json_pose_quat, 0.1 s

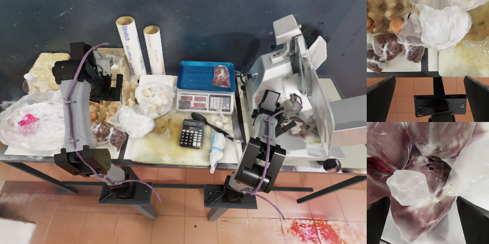R 286 -440 138, 28 -75 -60, -94 -35 0, 87. L 276 270 313, 49 -1 -87, -3 -100 0, 87. Camera -188 -46 892, 54 3 -84, 3 -100 -2
{"right": {"position": [0.286, -0.440, 0.138], "rotation": [0.257, 0.736, -0.508, 0.367], "gripper": 0.087}, "left": {"position": [0.276, 0.270, 0.313], "rotation": [0.004, 0.968, -0.014, 0.252], "gripper": 0.087}}

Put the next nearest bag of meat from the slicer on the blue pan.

{"right": {"position": [0.285, -0.438, 0.129], "rotation": [0.254, 0.743, -0.506, 0.357]}}
